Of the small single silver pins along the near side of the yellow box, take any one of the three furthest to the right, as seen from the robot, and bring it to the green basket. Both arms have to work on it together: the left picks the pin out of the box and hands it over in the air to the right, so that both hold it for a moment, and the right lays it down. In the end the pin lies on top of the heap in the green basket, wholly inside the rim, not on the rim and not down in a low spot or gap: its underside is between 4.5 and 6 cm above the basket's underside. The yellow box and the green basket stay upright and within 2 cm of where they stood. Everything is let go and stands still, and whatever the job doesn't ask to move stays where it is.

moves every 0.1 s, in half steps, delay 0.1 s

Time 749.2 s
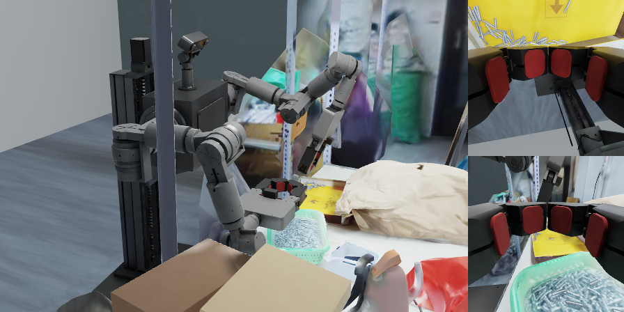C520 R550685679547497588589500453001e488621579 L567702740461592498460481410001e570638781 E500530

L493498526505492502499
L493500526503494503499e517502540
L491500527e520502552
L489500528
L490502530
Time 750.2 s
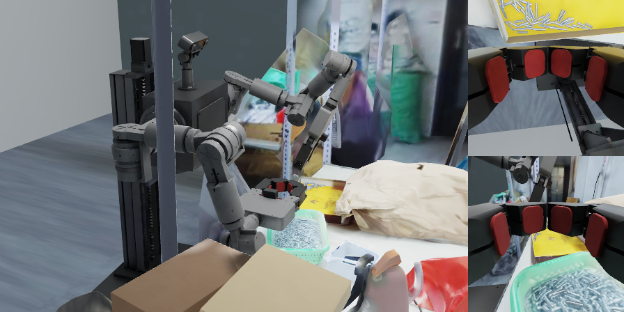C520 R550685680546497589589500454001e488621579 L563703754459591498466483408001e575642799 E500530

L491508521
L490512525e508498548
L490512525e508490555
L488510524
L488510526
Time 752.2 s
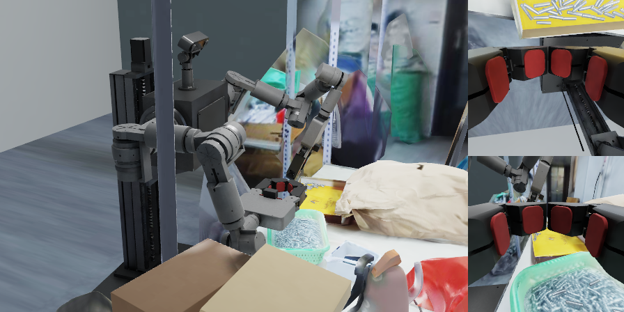C520 R550685679546497589589500454001e488621579 L559717764458591498466482408001e576649818 E500530

L507500497
L507498497
L507498497
L507500497
L506500498
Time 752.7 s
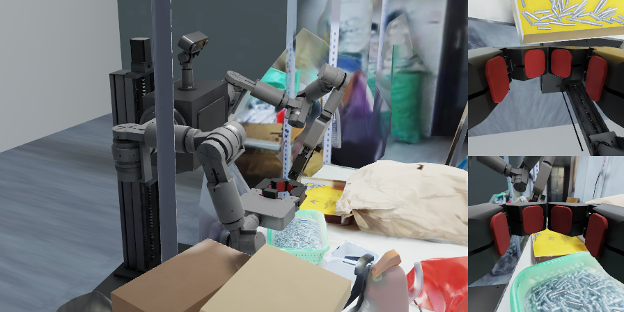C520 R550685679546497589589500454001e488621579 L561717764458591498466482408001e576648816 E500530

L506500498
L505500496
L506498498
L506498498
L504500499
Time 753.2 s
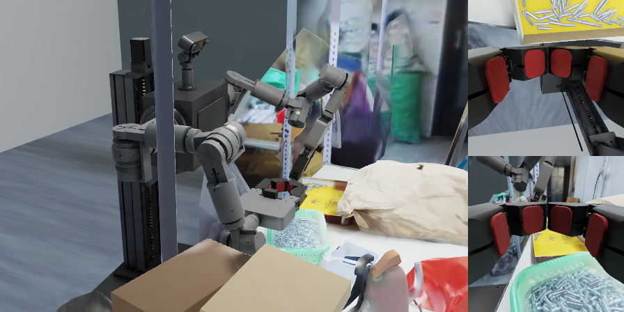C520 R550685680546497589589500454001e488621579 L562717763458591498466483408001e576648816 E500530

L504500499
L506500498
L507500497
L506500498
hold
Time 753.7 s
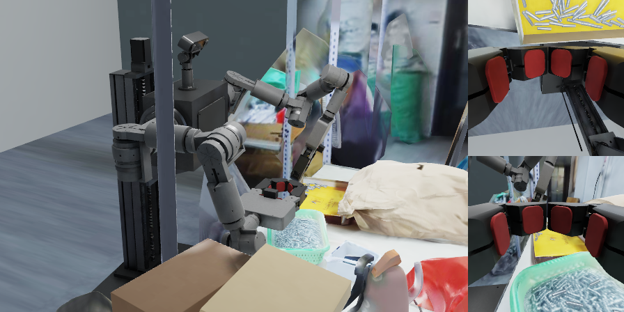C520 R550685680546497589589500454001e489621579 L563717763458591498466483408001e576647815 E500530

L503498497
L505498496
L506500498
L504500499
hold
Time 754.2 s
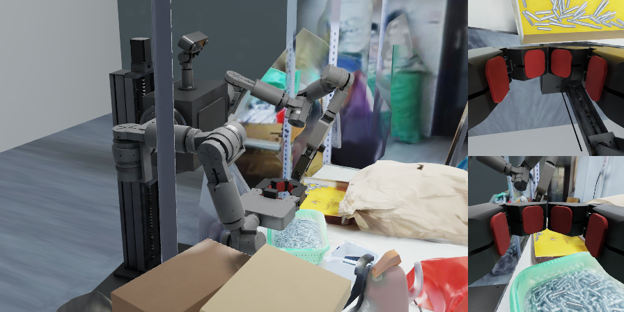C520 R550685680546497589589500454001e489621579 L563717763458591498466483408001e576647815 E500530

hold
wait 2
L494498502
L487498505
L490486502
L497476499
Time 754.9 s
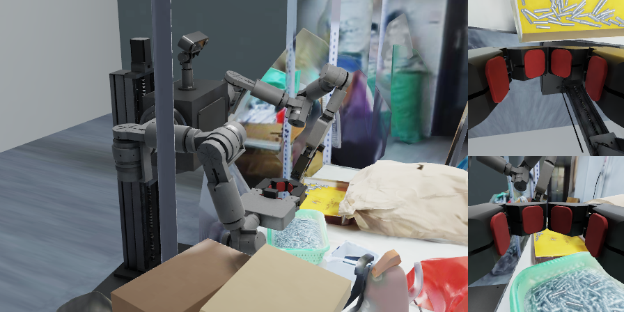C520 R550685680546497589589500454001e489621579 L563717763459591498465482408001e576646815 E500530

L499470496
L500470496
L500470496
L499470496
L502476489500496500499
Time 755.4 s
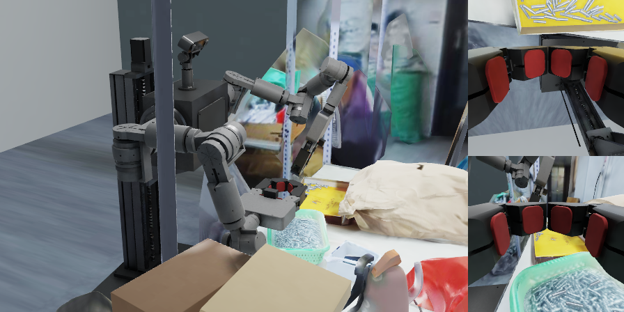C520 R550685680546497589589500454001e489621579 L563709762459591498466483408001e576642813 E500530

L506480481499494498499
L507482480499494498499
L509482478499494498499
L507484480499496496499
L509490478498492494499
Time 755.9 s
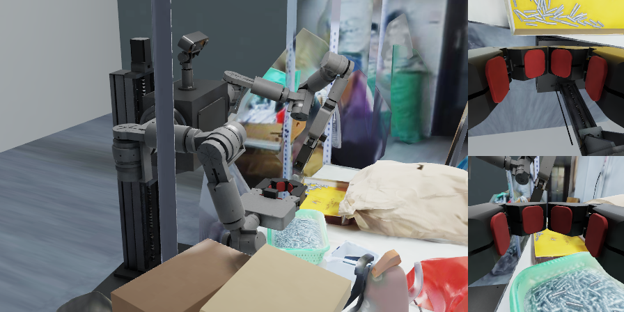C520 R550685680546497589589500454001e489621579 L564705757460592495470482406001e577638811 E500530

L512496476498488494499
L514496475497486493499
L512498476495486493499
L512498476495486493499
L514498475497484493499e499516498
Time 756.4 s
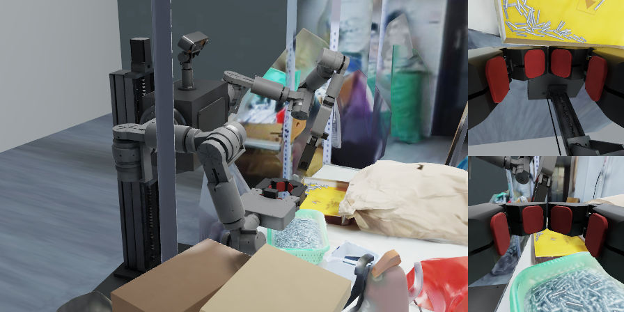C520 R550685680546497589589500454001e489621579 L568703750468594488479481404001e577638811 E500530

L514498475496484491499e499520496
L510500481495488493499
L510500481495488493499
L512500476497486493499
L512498474497484493499
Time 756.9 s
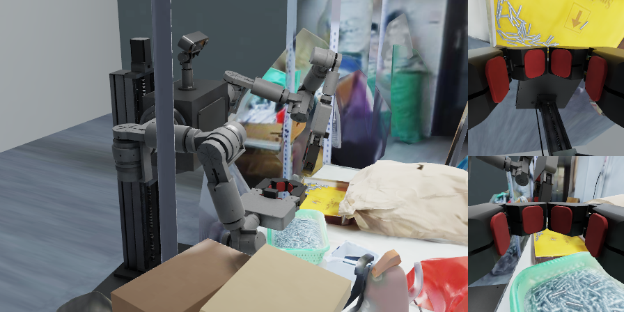C520 R550685680546497589589500454001e489621579 L571703744477595481490478403001e576641812 E500530

L509498479495488493499e497518493
L509500479495488493499e498522488
L511502477497486493499
L509500473497486493499
L508498476495486493499
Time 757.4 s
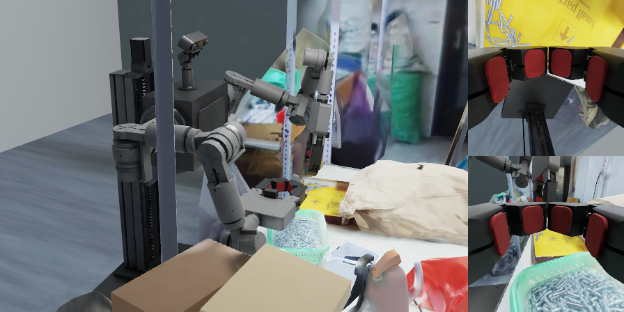C520 R550685680546497589589500454001e489621579 L574703738486596475500475403001e576645810 E500530

L506504476496488495499
L505508474498490494499e497524480
L505510474498490494499e495526476
L503510473496488495499
L503510475496488495499
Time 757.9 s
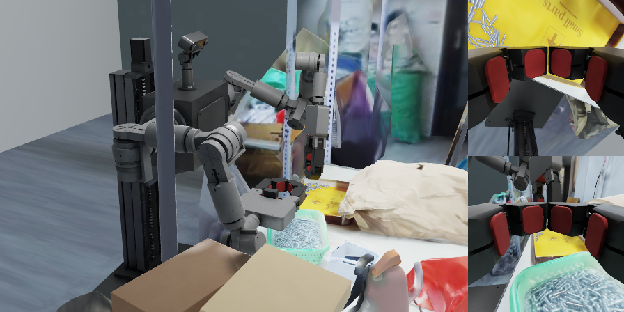C520 R550685680546497589589500454001e489621579 L575705731493596471507472404001e575649807 E500530

L502514476498490494499
L500516477498492494499
L499518479499492496499
L499518479497492497499e492528479
L500518478497492497499e490530478
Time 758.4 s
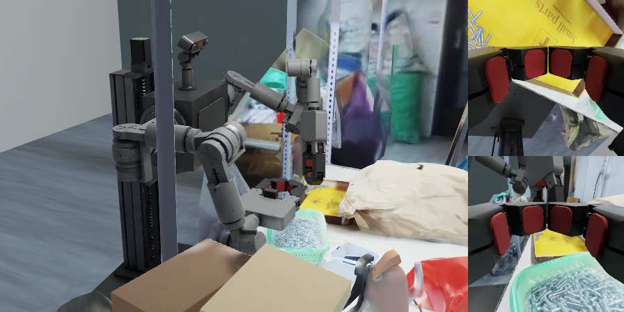C520 R550685680546497589589500454001e489621579 L576709725501595469514469406001e574654805 E500530

L500518478499492496499
L500518478499492496499
L499520479499494496499
L497520480499494496499
L497518480499492496499
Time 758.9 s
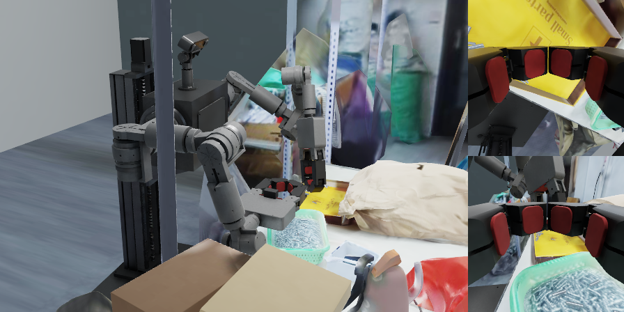C520 R550685680546497589589500454001e489621579 L576714719506594467519467408001e572659801 E500530

L499520479497492497499
L499520479497494497499
L498520490
L499518498
L500516500
